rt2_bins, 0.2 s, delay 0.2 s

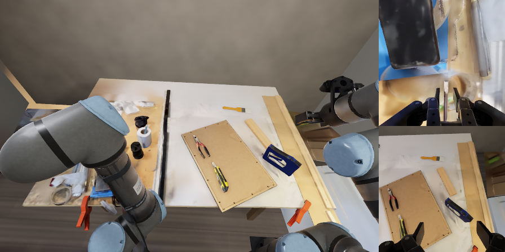R 372 -370 429, 48 -1 -88, 0 -100 1, 88. L 429 552 30, 5 -1 -100, -11 99 -2, 26. Camera -86 56 899, 66 1 -75, 5 -100 3

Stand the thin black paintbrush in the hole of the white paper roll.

0 128 128 128 128 128 128 0 128 128 126 129 128 128 179
